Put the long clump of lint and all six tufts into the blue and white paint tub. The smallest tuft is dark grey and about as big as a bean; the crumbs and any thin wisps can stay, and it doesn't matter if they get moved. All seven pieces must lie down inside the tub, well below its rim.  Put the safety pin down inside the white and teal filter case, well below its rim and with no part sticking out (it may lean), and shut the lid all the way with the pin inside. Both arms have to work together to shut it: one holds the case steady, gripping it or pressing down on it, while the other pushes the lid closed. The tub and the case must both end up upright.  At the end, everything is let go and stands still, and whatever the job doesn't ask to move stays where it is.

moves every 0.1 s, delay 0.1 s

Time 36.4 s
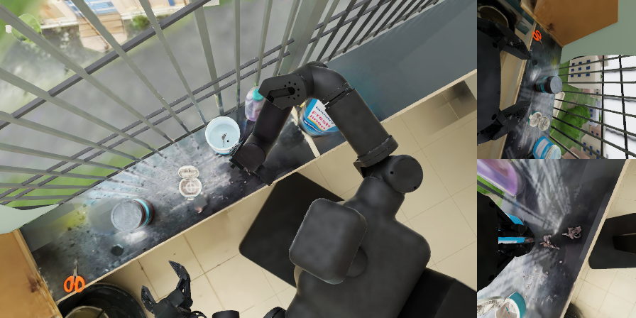C585 R500851284487598511436500423011e543719317 L435796190443558558573504568103e544787139

R500500501500501500490
R503487498
R506475494
R504455491
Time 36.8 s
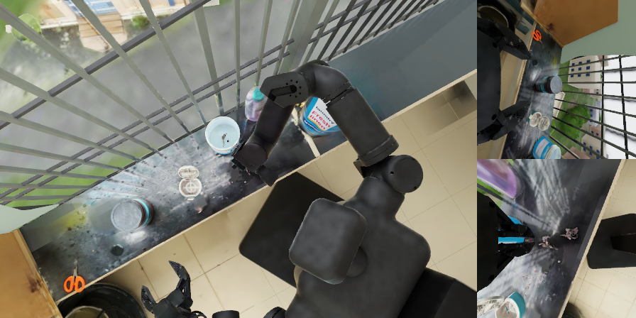C585 R502848283488599511436501423011e544717318 L435796190443558558573504568103e544787139

R503443491
R500436492
R500434492
R493438501500498501490
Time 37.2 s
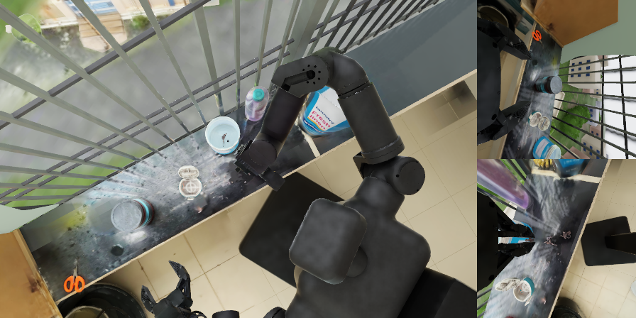C585 R505827279489599511435501424011e550704321 L435796190443558558573504568103e544787139

R487442510
R472469532499498501490
R461495546497497499490
R464507549498499498490
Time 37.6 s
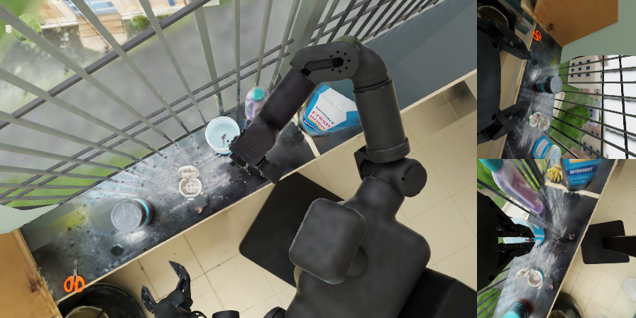C585 R499811285489599508439500421011e557694323 L435796190443558558573504568103e544787139

R470509542499499498490
R481507527
R488505518
R496503507
